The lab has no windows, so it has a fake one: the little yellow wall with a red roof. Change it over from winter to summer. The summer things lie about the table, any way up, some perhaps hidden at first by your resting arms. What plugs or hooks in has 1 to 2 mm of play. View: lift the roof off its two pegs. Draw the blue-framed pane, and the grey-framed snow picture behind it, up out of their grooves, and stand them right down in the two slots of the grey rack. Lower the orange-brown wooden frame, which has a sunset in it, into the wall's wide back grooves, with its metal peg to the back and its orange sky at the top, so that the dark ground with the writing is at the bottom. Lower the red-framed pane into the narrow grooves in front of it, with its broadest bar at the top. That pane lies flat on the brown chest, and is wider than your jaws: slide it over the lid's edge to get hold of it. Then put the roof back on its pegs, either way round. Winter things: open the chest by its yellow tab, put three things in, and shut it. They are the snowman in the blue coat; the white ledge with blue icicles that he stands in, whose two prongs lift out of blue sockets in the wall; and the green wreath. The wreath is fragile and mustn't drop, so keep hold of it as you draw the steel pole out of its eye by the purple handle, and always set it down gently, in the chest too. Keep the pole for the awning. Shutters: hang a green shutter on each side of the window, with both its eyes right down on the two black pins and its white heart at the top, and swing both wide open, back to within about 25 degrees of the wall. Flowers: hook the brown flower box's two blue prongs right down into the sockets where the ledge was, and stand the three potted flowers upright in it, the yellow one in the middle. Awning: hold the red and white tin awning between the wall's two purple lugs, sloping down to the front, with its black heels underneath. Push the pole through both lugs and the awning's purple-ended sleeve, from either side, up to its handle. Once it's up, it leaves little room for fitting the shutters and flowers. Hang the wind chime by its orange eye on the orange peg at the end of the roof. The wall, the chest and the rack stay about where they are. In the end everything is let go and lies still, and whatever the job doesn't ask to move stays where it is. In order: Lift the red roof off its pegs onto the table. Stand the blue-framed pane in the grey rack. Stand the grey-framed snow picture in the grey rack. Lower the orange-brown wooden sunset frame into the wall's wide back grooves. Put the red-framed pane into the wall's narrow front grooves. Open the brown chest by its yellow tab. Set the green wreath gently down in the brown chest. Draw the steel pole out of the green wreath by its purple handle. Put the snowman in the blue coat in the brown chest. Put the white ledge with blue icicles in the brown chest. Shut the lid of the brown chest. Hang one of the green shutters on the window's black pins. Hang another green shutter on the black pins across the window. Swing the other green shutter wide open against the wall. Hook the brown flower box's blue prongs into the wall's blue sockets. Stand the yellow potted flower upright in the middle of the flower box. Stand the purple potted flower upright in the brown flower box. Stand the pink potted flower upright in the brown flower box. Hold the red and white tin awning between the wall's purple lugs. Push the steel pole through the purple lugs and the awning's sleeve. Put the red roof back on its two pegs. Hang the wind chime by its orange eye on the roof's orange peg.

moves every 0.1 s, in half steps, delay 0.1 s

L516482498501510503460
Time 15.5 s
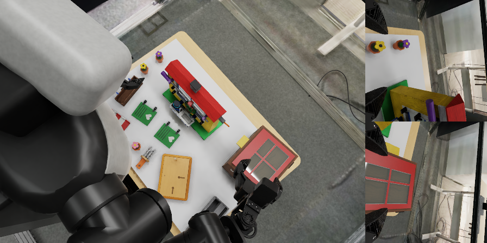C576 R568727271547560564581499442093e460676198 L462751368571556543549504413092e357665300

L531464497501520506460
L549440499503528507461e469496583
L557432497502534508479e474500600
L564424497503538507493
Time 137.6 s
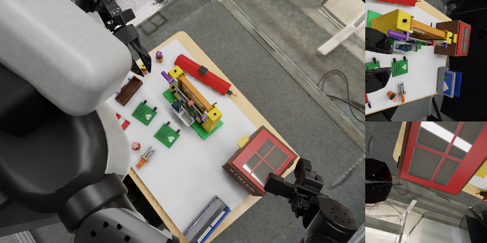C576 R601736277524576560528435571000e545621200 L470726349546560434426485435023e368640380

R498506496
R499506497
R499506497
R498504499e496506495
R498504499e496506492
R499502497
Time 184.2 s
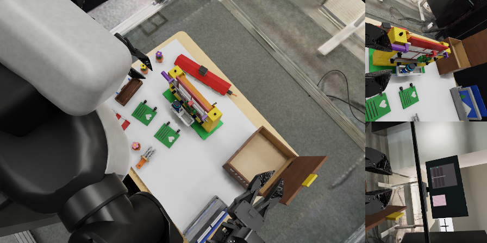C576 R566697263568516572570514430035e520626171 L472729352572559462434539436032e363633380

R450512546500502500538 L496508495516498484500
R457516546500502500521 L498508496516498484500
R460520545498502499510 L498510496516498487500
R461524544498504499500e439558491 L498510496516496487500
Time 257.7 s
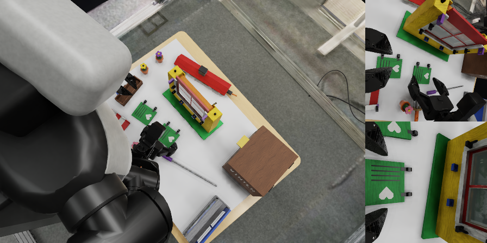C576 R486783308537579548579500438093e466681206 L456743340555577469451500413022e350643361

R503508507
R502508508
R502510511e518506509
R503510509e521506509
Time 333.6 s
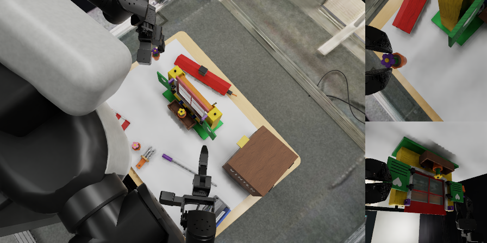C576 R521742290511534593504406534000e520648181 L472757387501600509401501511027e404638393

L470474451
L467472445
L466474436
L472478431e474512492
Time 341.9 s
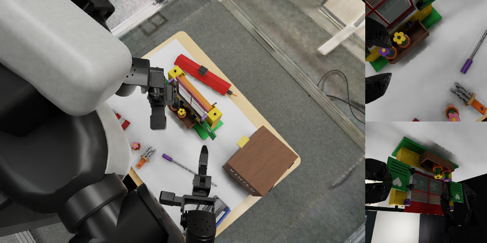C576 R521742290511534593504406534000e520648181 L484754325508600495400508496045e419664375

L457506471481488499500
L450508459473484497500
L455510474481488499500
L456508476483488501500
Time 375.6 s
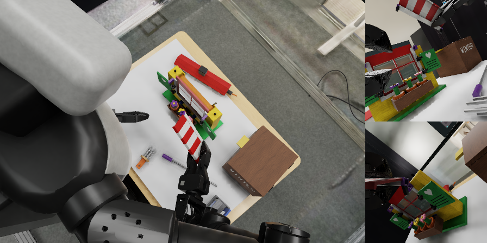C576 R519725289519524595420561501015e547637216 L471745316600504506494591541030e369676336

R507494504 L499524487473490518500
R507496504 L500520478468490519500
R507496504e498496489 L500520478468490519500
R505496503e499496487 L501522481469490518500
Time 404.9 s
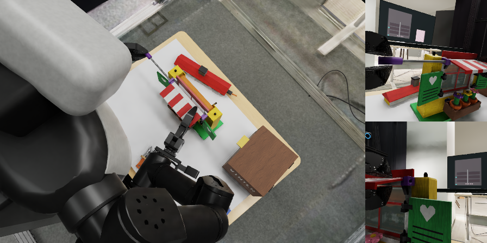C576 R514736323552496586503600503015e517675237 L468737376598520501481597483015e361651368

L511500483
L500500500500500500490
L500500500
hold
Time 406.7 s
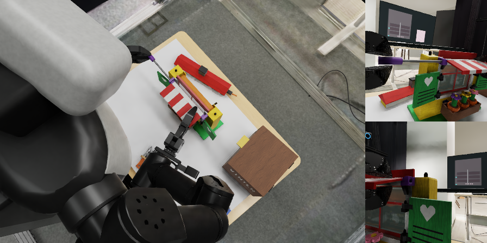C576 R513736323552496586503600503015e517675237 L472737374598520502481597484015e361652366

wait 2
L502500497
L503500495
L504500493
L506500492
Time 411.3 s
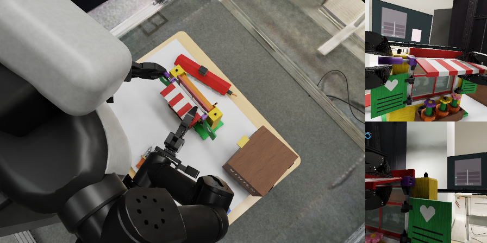C576 R514736324552496586503600503015e518675237 L486737357598520503481597484015e363662358

L508500484
L506500487
L505500489
L506500487
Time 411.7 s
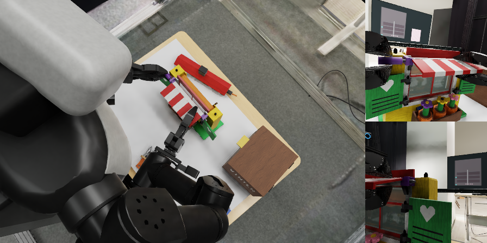C576 R514736324552496586503600503015e518675237 L487737355598520503481597484015e363662358

L506500487
L504500491
L503500492
L502500494
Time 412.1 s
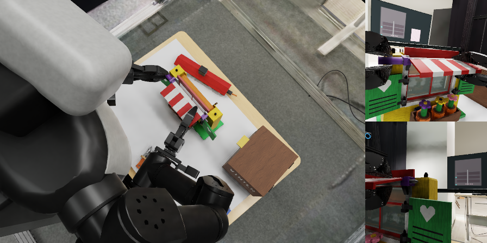C576 R514736324552496586503600503015e518675237 L488737355598520503481597484015e363663357

L502500494
L502500494
L502500494
L502500494
L502500494
R500500500499500502516 L502500494500502500518
R500500500499500502516 L502500494500502500518
R500500500500500500513 L501500496498500499515
R506498499499500497505 L498500499500500500506
R506498499
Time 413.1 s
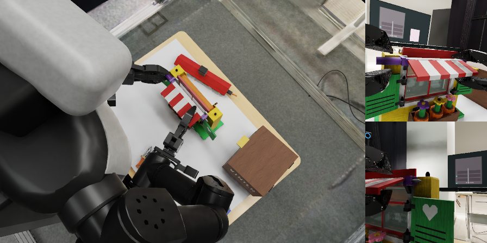C576 R513737323551497586502600502029e518675237 L489736354598520502481597484031e363663357

R506498502
R506498502 L497504501
R507498500 L497504501
R507498500
R506498502
R506498502
R507498500
R507498500
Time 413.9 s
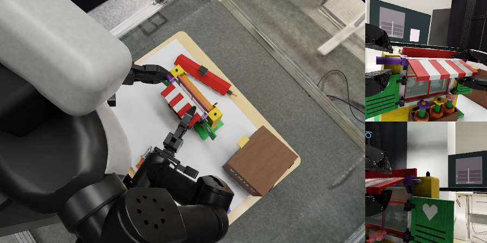C576 R513737323551497586502600502029e518675236 L488737354598520502481597484031e363662357

R506498502
R506498502
R507498500
R507498500
R506498502
R506498502
R507498500
R507498500
R506498502
R506498502
R507498500
R507498500
R506498502
R506498502
R507498500
R507498500
R506498502
R506498502
R507498500
R507498500
R496498481 L476494501
R486498460 L452488499
R474504442 L451492506495498504500
R467504435 L462492513494498506500
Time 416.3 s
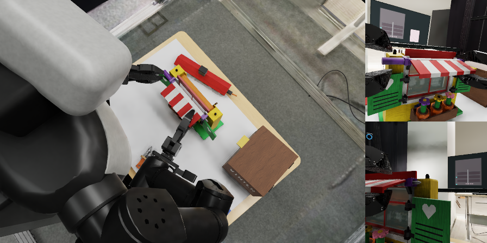C576 R510736317551497586503600503029e517676233 L481735354598521502480596483031e360659359

R480504458 L481492511
R479504459 L497496527490498508500
R474500449 L505496547482494517500
R481504461 L511488570481494521500
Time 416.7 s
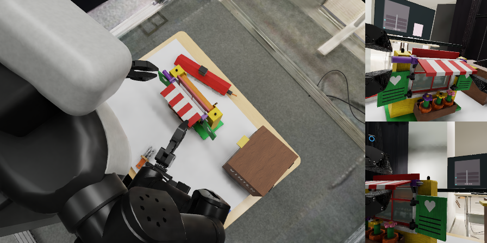C576 R504736307551496586502600503029e515677228 L479736360596529502472593474031e359653363

R496504485e489504481 L514484572477494521500
R504498498e492504487 L512486551488496511500
R505502496 L511488548487496513500
R504500498 L510496557477494521500
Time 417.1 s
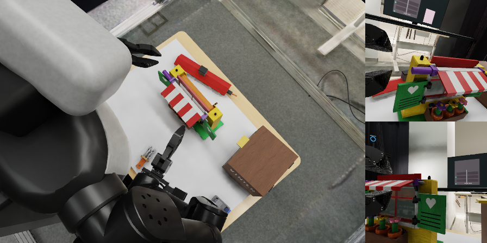C576 R503737306551497586502600502029e513678225 L480735370591543500461583459031e360647370

R504500498 L513486552489496512500
R504500498 L518496541488496514516
R504500498 L522508539476494522516
R504500498 L543508541477492521512
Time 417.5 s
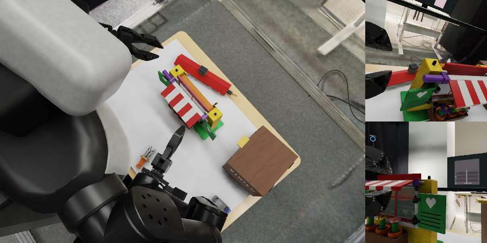C576 R503737306551497586502600502029e513678225 L483736379583555496451569447043e363646373

L553518526477492521500
L560528504474490521500
L564534494476490522500
L545518489485496512500
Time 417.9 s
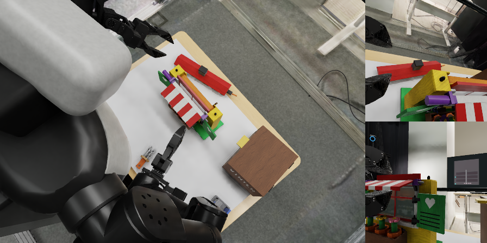C576 R503737306551497586502600502029e513678225 L492743382572569490444549433047e371655373

L547518491483496511500
L550538490477492521500
L545520489485494512500
L548518489485496512500
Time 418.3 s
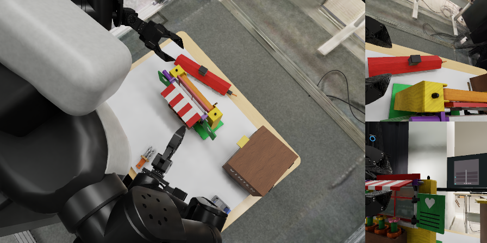C576 R503737306551497586503600502029e513678225 L501748380566574485443536426047e383664371

L548536489477494521500
L545520489482494512500
L539516492486496510500
L533524491486496514500
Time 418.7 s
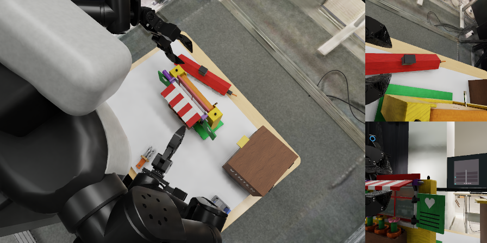C576 R503737306551497586503600502029e513678225 L508754379557579477442518421047e395668370

L537520491487496513500
L531516489489496509500
L519508493492498504500
L514506493493500503500
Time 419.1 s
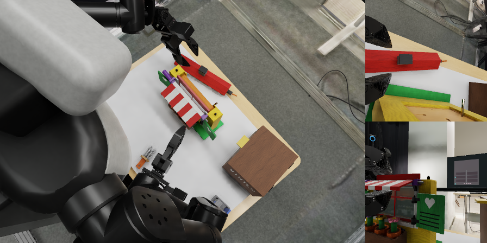C576 R503737306551497586503600502029e513678225 L513757378552581472443509418047e405670370

L513510494494498506500
L516508491494498506500
L516508491492498504500
L514508493492498504500
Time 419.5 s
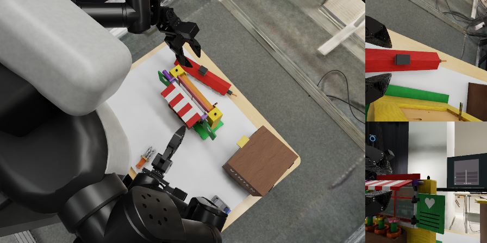C576 R503737306551497586503600502029e513678225 L515759377549582470444503417047e410671369

L514508493495500504500
L513504494495500504500
L508502496
L505500496
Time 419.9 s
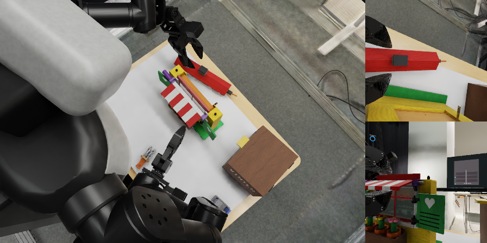C576 R503737306551497586503600502029e513678225 L517760377547582468444499417047e414671369

L502500494
L502500494
L502500494
L502500494
L502500494
L502500494
L501500496
hold
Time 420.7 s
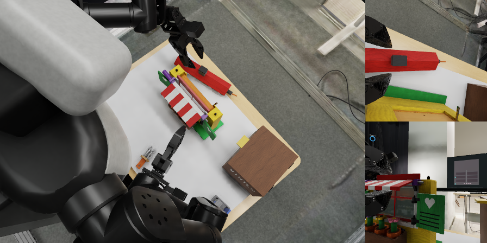C576 R503737306551497586503600502029e513678225 L518760377547582467444499417047e415671368

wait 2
L510518492
L518534488
L519534489
L516526494
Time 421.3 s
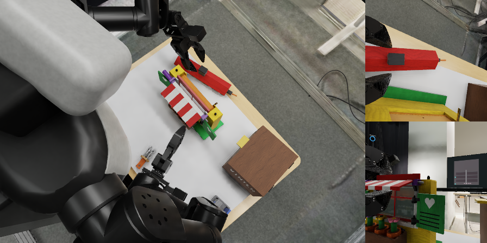C576 R503737306551497586503600502029e513678225 L520766374547582467444498417047e419672366

L515520496
L512518496
L508514498
L507512500
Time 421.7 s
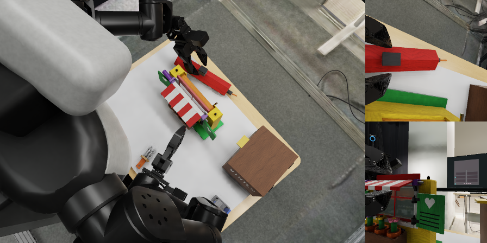C576 R503737306551497586503600502029e513678225 L522769373547582467444498417047e423672364

L506508502
L507506500
L507508500
L507508500
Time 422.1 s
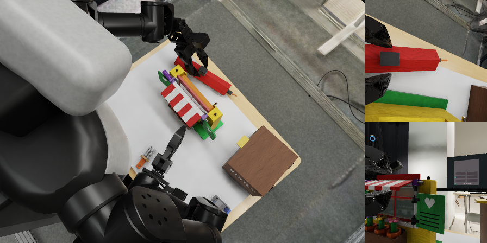C576 R503737306551497586503600502029e513678225 L523771372547582467444498417047e425672363

L506504502503500499483
L505500503503500499483
L502500504501500498488
hold
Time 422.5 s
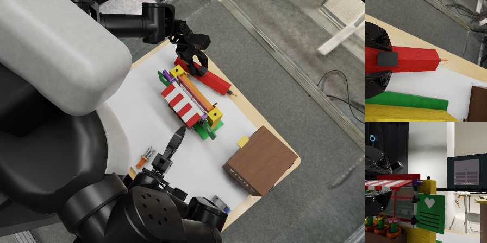C576 R503737306551497586503600502029e513678225 L524772372547582467444499417032e426672363

hold
hold
hold
L501498503502500501469
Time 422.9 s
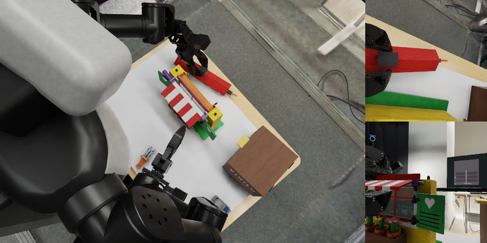C576 R503737306551497586503600502029e513678225 L524772372547582467444499417031e426672363

L502498501500500500469
L502498501500500500477
L502498501500500500477
L502498501500500500476
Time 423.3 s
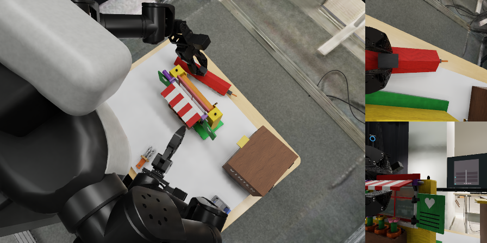C576 R503737306551497586503600502029e513678225 L524772372547582467444499417024e425672363

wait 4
L501474498
L501450498
L502432497
L497430493
L495418482498506499490
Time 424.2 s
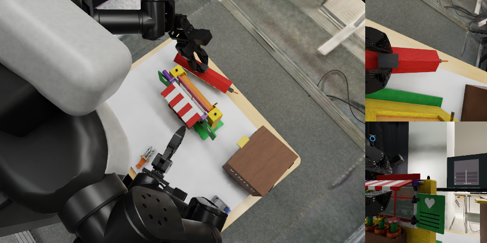C576 R503737306551497586503600502029e513678225 L523760372547582468444499417024e419671366

L493406471498508499490
L496398471502508497490
L493398467502508497490
L492396466499508497490
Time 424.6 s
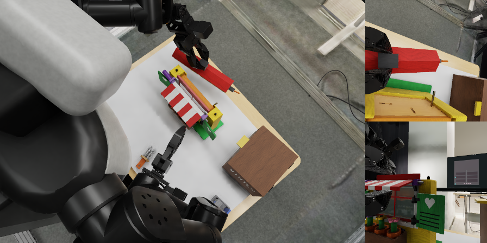C576 R503737306551497586503600502029e513678225 L522741365545582465440499420024e413669371

L492396466499508497490
L495396468501508498490
L494396465501510498490
L493412452502512497490
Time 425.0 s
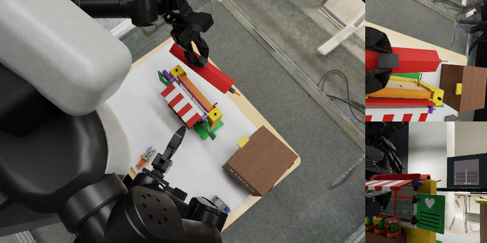C576 R503737306551497586503600502029e513678225 L520721358542582462436498423024e411665375

L488430442502514497490
L483462436499516497490
L484484444501514498490
L482498452499510502490
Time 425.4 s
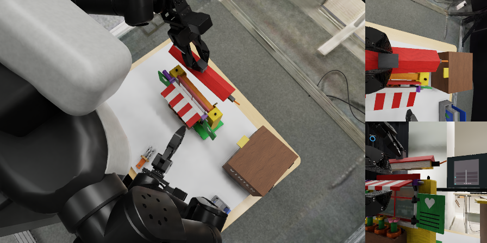C576 R503737306551497586503600502029e513678225 L517711346540582459429500430024e412663377

L487500462500508500490
L493502471500506500490
L493508474500506500490
L494508477
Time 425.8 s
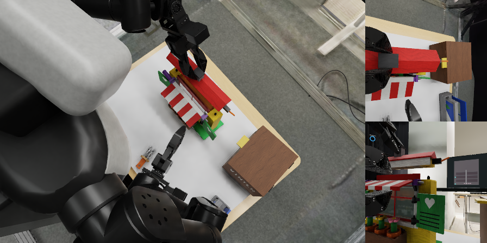C576 R503737306551497586503600502029e513678225 L515712340538582457425499433024e412664376

L494506479500504500490
L495506482
L497504483500504500490
L497504483
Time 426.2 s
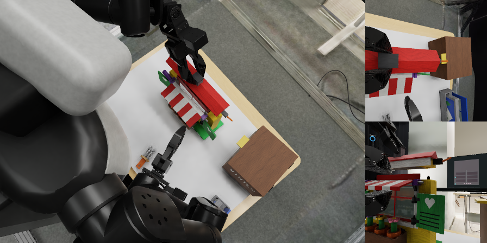C576 R503737306551497586503600502029e513678225 L514713337537582456424499435024e412665376

L497504483500504500490e497510491
L498502489
L498502492
hold
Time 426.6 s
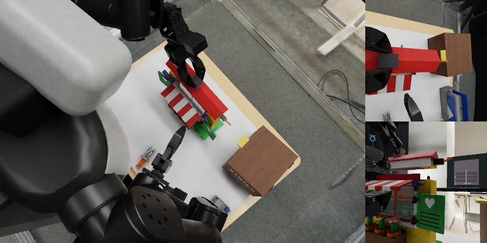C576 R503737306551497586503600502029e513678225 L514713335536582455423499436024e412666375

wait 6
L500506500
L502510501
L501510503499500502490
L501512503
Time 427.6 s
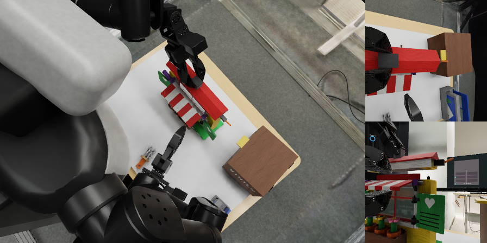C576 R503737306551497586503600502029e513678225 L514715335536582455423499436024e412666374

L500514500496500502490
L498512499
L499506502
hold
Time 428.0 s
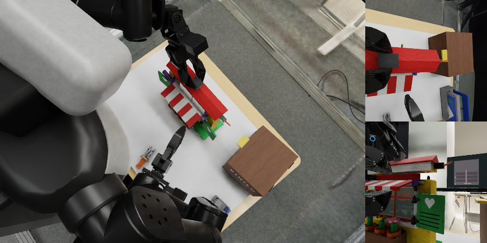C576 R503737306551497586503600502029e513678225 L514717336535581454423497436024e412667374

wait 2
L498504499
L500506500
L500508500
L500508500
L498508499
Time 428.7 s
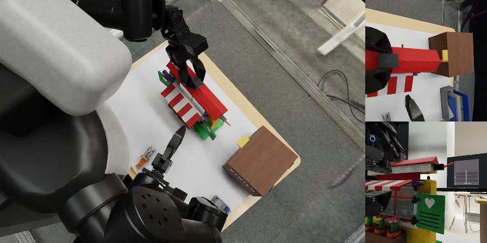C576 R503737306551497586503600502029e513678225 L514718336535581454423497436024e411667374

L498508499
L498508499
L500506500
L500506500
